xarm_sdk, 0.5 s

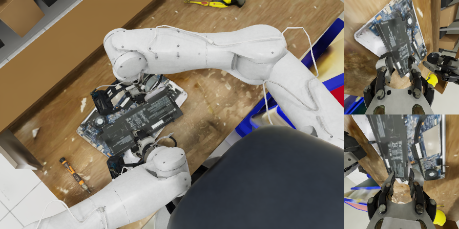R 455 -76 108, -16 15 -98, 94 -27 -19, 36. L 365 12 100, 63 4 -78, 72 -40 56, 37. Camera 206 14 1002, 15 -15 -98, -70 -71 0
right.set_servo_cartesian([454.7, -76.2, 108.3, -168.7, -5.4, 72.7])
right.set_gripper_position(256)
left.set_servo_cartesian([364.7, 11.9, 100.5, 144.1, -15.9, 72.5])
left.set_gripper_position(264)

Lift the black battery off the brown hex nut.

right.set_servo_cartesian([456.9, -49.5, 81.8, -165.2, -1.1, 78.1])
left.set_servo_cartesian([355.9, -24.3, 84.3, 144.5, -11.0, 78.7])
left.set_gripper_position(255)
